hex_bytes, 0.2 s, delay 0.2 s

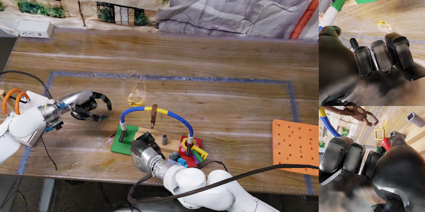R -34 947 425, 15 62 77, 98 3 -22, 16, tips 1 -148 241, 1 -174 241, 9 -146 145, 33 -145 138, 48 -147 128. L -180 951 543, 77 61 -20, 21 6 98, 27, tips -36 151 231, -36 186 231, -13 155 133, 7 158 128, 24 168 121. Camera 1105, 0 86 52, 100 0 0

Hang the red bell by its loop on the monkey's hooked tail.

84E8038477EB8847FFFFF800800800800800800800800800800800800800800800800800800800800800B1A8008008007FD80C803800800800800800800800800800
